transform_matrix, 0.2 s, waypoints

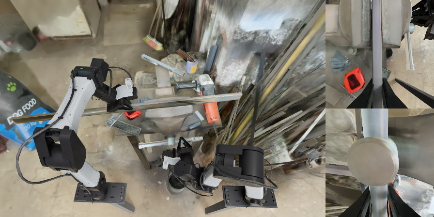R 217 -31 50, 96 18 -20, 19 6 98, 21. L 301 192 205, 5 -59 -81, -99 -12 2, 10. Camera -120 39 892, 52 2 -86, 3 -100 -1
right matrix: -0.184 0.193 0.964 0.217 0.983 0.060 0.176 -0.031 -0.024 0.979 -0.201 0.050; gripper: 0.021
left matrix: 0.110 -0.993 0.051 0.301 -0.799 -0.119 -0.590 0.192 0.591 0.024 -0.806 0.205; gripper: 0.010

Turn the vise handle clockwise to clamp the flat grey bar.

right matrix: -0.194 0.189 0.963 0.217 0.981 0.036 0.190 -0.029 0.002 0.981 -0.192 0.052; gripper: 0.000
left matrix: 0.116 -0.992 0.055 0.303 -0.826 -0.127 -0.549 0.198 0.551 0.019 -0.834 0.201; gripper: 0.000
